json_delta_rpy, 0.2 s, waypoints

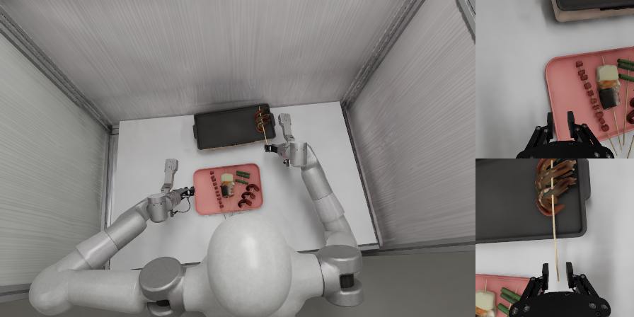R 511 -142 99, 47 25 -84, 8 -97 -25, 25. L 351 217 106, 43 -26 -86, -10 -97 24, 21. Camera 48 27 1289, 33 -2 -94, -8 -100 -1

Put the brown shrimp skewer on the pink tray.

{"right": {"position": {"x": 1.5, "y": -3.7, "z": 0.6}, "rotation": {"roll": -0.7, "pitch": -0.2, "yaw": 0.0}, "grip": 0.33}, "left": {"position": {"x": 22.1, "y": 51.7, "z": 20.3}, "rotation": {"roll": -0.2, "pitch": -2.6, "yaw": 4.6}, "grip": 0.33}}
